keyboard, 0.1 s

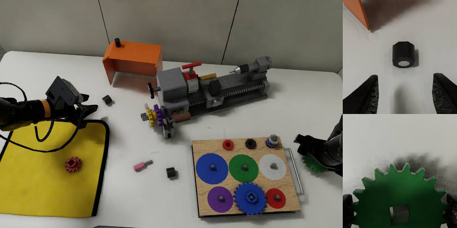R 397 677 256, 13 97 19, 83 0 -56, 74. L -245 657 425, 61 58 54, 66 -1 -75, 42. Camera 708, 0 86 51, 100 0 0

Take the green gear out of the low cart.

R> f2 x40 L> x1
